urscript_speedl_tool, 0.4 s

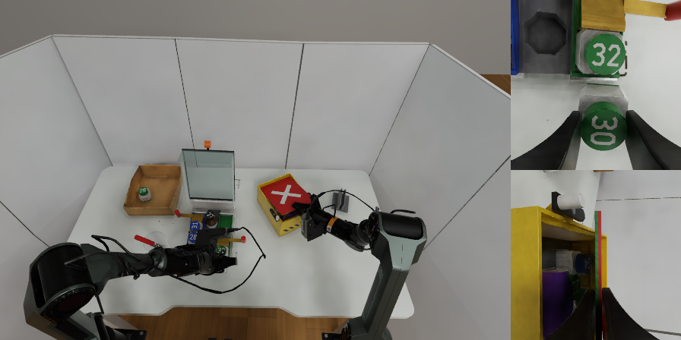R 156 792 516, -71 27 65, -13 -96 26, 4. L -105 832 328, 21 92 32, 98 -21 -2, 33. Camera 923, 1 76 65, 100 -2 0

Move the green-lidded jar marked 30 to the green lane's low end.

speedl(in_tool([-0.002, 0.001, 0.001, 0.01, 0.00, 0.00]), a=5) # right
rq_move(214) # right
speedl(in_tool([0.033, 0.003, 0.002, 0.00, 0.00, 0.00]), a=5) # left
rq_move(255) # left
